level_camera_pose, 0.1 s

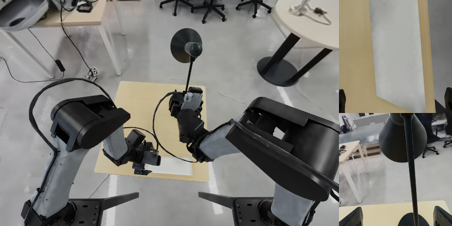R 59 468 320, -1 12 99, 99 15 -1, 68. L -88 738 112, 51 86 -4, -10 2 -99, 97. Camera 854, 0 89 45, 100 0 0
R515617330499512599599515499068 L478684278551586496490502401097

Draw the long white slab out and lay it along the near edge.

R520615330508511599600500492070 L479676279554584497490503401098
